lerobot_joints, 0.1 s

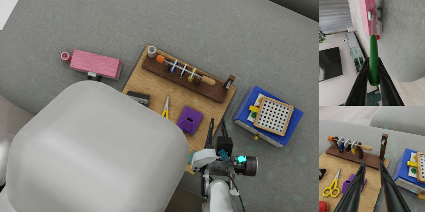R joints 2 -33 23 -30 23 -10 24, 262 -116 152, 86 39 -34, 42 -91 0, 19. L joints 40 37 -36 -25 78 23 59, 87 198 82, 88 28 -37, -37 -8 -93, 11. Camera 114 -53 1007, 14 8 -99, 49 -87 0
{"right_j1.pos": 1.6, "right_j2.pos": -33.2, "right_j3.pos": 23.2, "right_j4.pos": -30.4, "right_j5.pos": 22.9, "right_j6.pos": -9.7, "right_j7.pos": 23.8, "right_grip.pos": 46, "left_j1.pos": 39.6, "left_j2.pos": 36.9, "left_j3.pos": -36.2, "left_j4.pos": -24.8, "left_j5.pos": 77.7, "left_j6.pos": 23.0, "left_j7.pos": 58.6, "left_grip.pos": 26}

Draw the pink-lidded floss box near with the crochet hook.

{"right_j1.pos": 1.6, "right_j2.pos": -33.2, "right_j3.pos": 23.2, "right_j4.pos": -30.4, "right_j5.pos": 22.9, "right_j6.pos": -9.7, "right_j7.pos": 23.8, "right_grip.pos": 49, "left_j1.pos": 39.5, "left_j2.pos": 37.0, "left_j3.pos": -36.2, "left_j4.pos": -25.1, "left_j5.pos": 77.4, "left_j6.pos": 23.0, "left_j7.pos": 58.4, "left_grip.pos": 0}
